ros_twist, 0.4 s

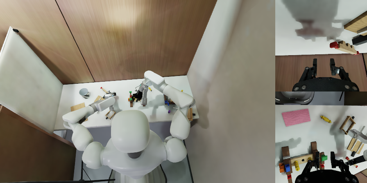R 449 -26 203, -18 44 -88, 2 90 44, 25. L 622 199 66, 69 2 -72, 0 100 3, 29. Camera -136 -29 1298, 52 -2 -85, -7 -100 -3

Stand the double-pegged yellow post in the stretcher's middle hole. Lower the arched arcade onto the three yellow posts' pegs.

right_twist: {linear: {x: -0.046, y: 0.066, z: -0.007}, angular: {x: -0.11, y: -0.40, z: 0.60}}
right_gripper: {position: 0.025}
left_twist: {linear: {x: 0.035, y: 0.056, z: -0.006}, angular: {x: -0.02, y: -0.05, z: 0.73}}
left_gripper: {position: 0.030}
